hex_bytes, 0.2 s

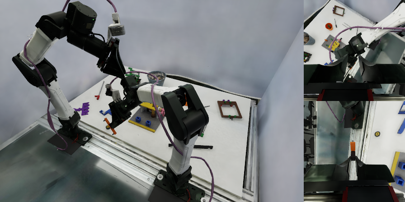R -182 548 500, -78 62 -5, 30 44 85, 14. L -111 280 516, 84 54 3, 8 -7 -99, 39. Camera 692, -1 63 77, 100 1 0

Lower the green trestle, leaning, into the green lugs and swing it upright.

800800800800800800FFF8D674386081185C6FA8C6
